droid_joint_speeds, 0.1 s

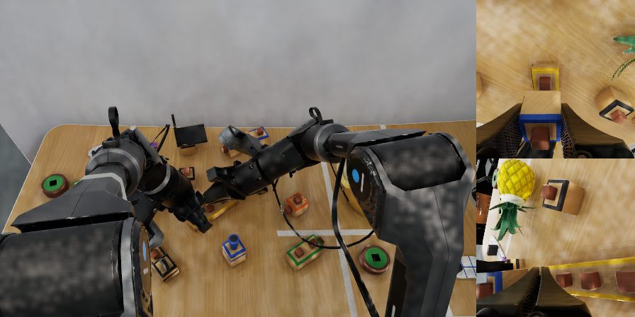R joints 11 118 -64 66 58 -53, 316 97 55, -8 79 -61, 31 -56 -77, 2. L joints 8 84 -46 -28 44 -101, 287 129 73, 22 -27 -94, 77 64 0, 31. Camera -51 43 661, 60 0 -80, 0 -100 0

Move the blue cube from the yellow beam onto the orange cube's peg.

[-0.02, 0.00, 0.01, 0.00, 0.00, -0.02, 0.97, -0.02, 0.00, 0.00, 0.00, -0.01, -0.01, 0.81]
